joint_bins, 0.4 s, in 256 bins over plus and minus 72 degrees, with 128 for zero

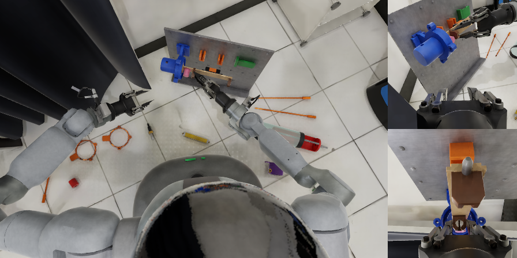R joints -52 58 -14 83 115 -10 -25, 517 -10 321, 73 69 3, 2 2 -100, 25. L joints 41 -20 25 -96 -33 -9 24, 449 182 293, 45 -72 -52, -89 -39 -23, 40. Camera 123 19 1268, 18 -1 -98, -6 -100 0

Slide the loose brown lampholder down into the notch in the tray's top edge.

128 128 128 127 128 128 127 0 128 128 128 128 128 128 128 104
